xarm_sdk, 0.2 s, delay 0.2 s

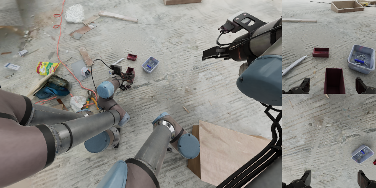R 378 -298 429, 49 -1 -87, -2 100 -2, 87. L 476 139 158, 78 -17 -61, -21 -98 0, 87. Camera 79 -3 754, 34 4 -94, 5 -100 -2
right.set_servo_cartesian([378.0, -298.3, 429.1, -178.9, 29.6, -178.5])
right.set_gripper_position(847)
left.set_servo_cartesian([475.8, 138.7, 157.5, 179.8, -52.6, -12.2])
left.set_gripper_position(847)

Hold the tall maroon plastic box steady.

left.set_servo_cartesian([477.0, 134.3, 159.8, 180.0, -53.1, -13.6])
left.set_gripper_position(849)
